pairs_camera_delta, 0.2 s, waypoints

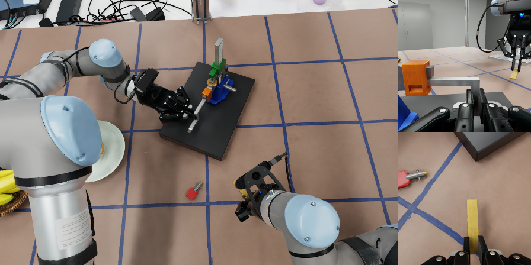R 132 173 742, -16 10 98, 83 -53 19, 14. L -15 -52 823, 88 42 -24, -48 81 -33, 10. Camera 808, -5 -41 -91

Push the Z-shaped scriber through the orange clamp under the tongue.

R: position x=+0 y=+0 z=+0 grip=-14 | L: position x=+1 y=-2 z=+1 grip=-10
